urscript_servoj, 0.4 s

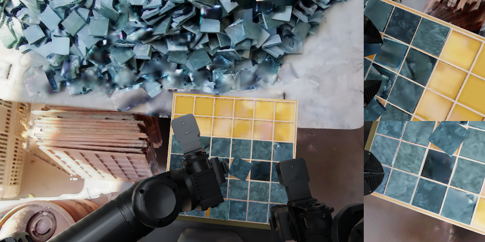R joints 21 -32 32 -111 -60 57 -43, 115 -158 12, 9 6 -99, 26 -97 -3, 0. L joints 3 18 -52 -93 85 15 67, 199 16 6, 12 -6 -99, 35 -93 10, 57. Camera 149 32 770, 23 7 -97, 5 -100 -6
servoj([0.3649, -0.5631, 0.5557, -1.9392, -1.0395, 0.9902, -0.7418]) # right
rq_move(255) # right
servoj([0.0465, 0.3222, -0.9051, -1.6183, 1.4899, 0.2556, 1.1633]) # left
rq_move(100) # left

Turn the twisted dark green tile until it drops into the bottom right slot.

servoj([0.2876, -0.6146, 0.6290, -1.9419, -1.0065, 1.0595, -0.6522]) # right
servoj([0.1852, 0.3335, -0.8591, -1.6554, 1.4835, 0.1022, 1.1264]) # left
rq_move(98) # left
